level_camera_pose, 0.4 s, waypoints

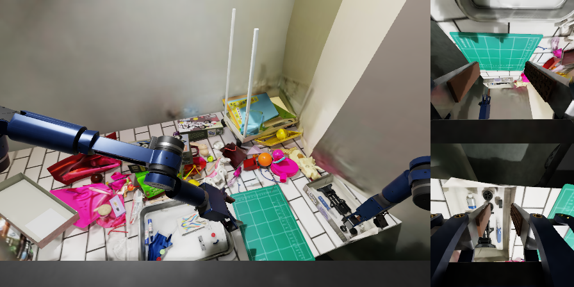R 478 710 259, -1 100 -1, -93 -1 -37, 33. L 67 638 266, 55 82 15, -26 0 97, 68. Base. Camera 794, 0 75 66, 100 0 0
R619678315499600499407499463033 L517660316555582515474500597068 B500500500

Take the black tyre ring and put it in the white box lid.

R620670316500600500407500464060 L517660316555582514474500597070
